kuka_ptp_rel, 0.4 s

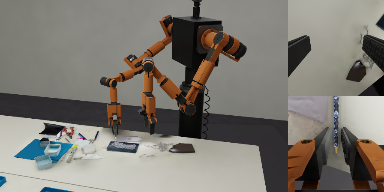R joints 153 -102 -135 -29 34 87 -48, 508 -61 15, 0 0 -100, 98 -18 0, 16. L joints -119 -89 103 -110 -13 139 -21, 448 396 229, -2 -2 -100, 3 -100 2, 72. Camera 933 1682 910, -32 -88 -34, -94 34 0

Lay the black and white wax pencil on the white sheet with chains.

R: PTP_REL {A1 0.11, A2 -0.12, A3 -0.04, A4 0.17, A5 -0.07, A6 -0.09, A7 0.05}
R: GRIP(2.1)
